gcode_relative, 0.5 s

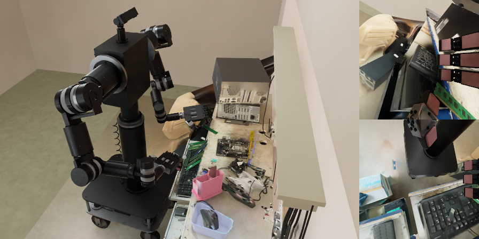R 296 -240 22, -77 51 -38, 63 52 -58, 100, tips -32 88 164, 24 193 213, 20 219 189, 21 238 158. L 392 331 13, 73 -14 -67, -35 -92 -19, 50, tips -22 -98 158, -27 -148 163, -34 -169 138, -33 -188 111. Camera 864 -1477 1323, -28 78 -56, 94 34 0

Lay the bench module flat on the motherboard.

T1 G91 G1 X0.0 Y0.0 Z0.0 A0.0 B0.0 C0.0 S99.6
T2 G91 G1 X19.3 Y-7.3 Z-6.7 A-0.1 B0.1 C0.0 S48.7
T2 M100 (index) -1.6 1.9 -1.4
